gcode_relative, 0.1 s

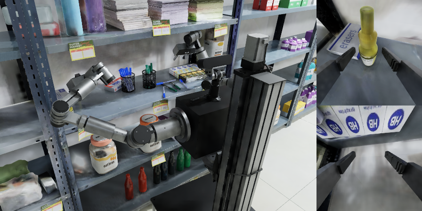R 726 -219 99, 72 -6 -69, 8 100 0, 64. L 627 510 62, 73 29 -62, 37 -93 0, 57. Base. Camera -654 662 638, 77 -40 -49, -46 -89 0

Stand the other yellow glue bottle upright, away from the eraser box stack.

T1 G91 G1 X0.0 Y0.0 Z0.0 A0.0 B0.0 C0.0 S64.3
T2 G91 G1 X0.0 Y0.0 Z0.0 A0.0 B0.0 C0.0 S52.8
